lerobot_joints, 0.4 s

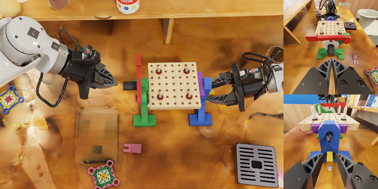R joints 6 -42 -61 -71 82 -39 54, 418 -183 65, 2 87 -49, 100 -3 0, 31. L joints -10 -34 28 -92 -58 7 -53, 421 107 149, -2 -70 -72, -100 2 1, 6. Camera 94 39 784, 42 -1 -91, -4 -100 0
{"right_j1.pos": 6.0, "right_j2.pos": -41.8, "right_j3.pos": -61.3, "right_j4.pos": -71.3, "right_j5.pos": 82.2, "right_j6.pos": -38.5, "right_j7.pos": 54.1, "right_grip.pos": 34, "left_j1.pos": -9.8, "left_j2.pos": -34.1, "left_j3.pos": 28.5, "left_j4.pos": -91.9, "left_j5.pos": -57.8, "left_j6.pos": 7.1, "left_j7.pos": -52.7, "left_grip.pos": 7}

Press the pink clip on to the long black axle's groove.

{"right_j1.pos": 6.0, "right_j2.pos": -41.8, "right_j3.pos": -61.3, "right_j4.pos": -71.3, "right_j5.pos": 82.2, "right_j6.pos": -38.5, "right_j7.pos": 54.1, "right_grip.pos": 36, "left_j1.pos": -10.9, "left_j2.pos": -32.6, "left_j3.pos": 28.7, "left_j4.pos": -91.2, "left_j5.pos": -57.1, "left_j6.pos": 6.7, "left_j7.pos": -54.8, "left_grip.pos": 6}
